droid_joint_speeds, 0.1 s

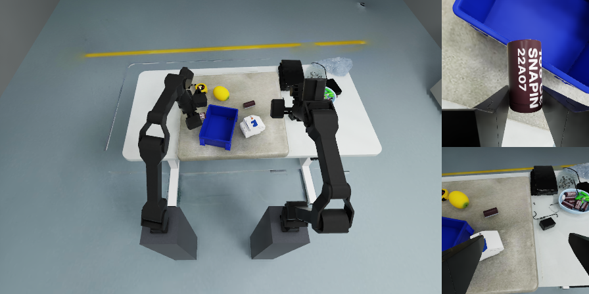R joints 0 70 76 -46 0 0, 354 -250 278, 77 0 -64, 0 -100 -1, 86. L joints -12 125 115 -73 11 60, 439 126 99, 9 -22 -97, -95 -31 -2, 26. Camera -192 8 920, 50 0 -86, -1 -100 -1

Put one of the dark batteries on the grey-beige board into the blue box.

[0.00, 0.00, 0.00, 0.00, 0.00, 0.00, 0.00, -0.75, 0.38, 0.42, 0.59, -0.53, 0.04, 0.82]
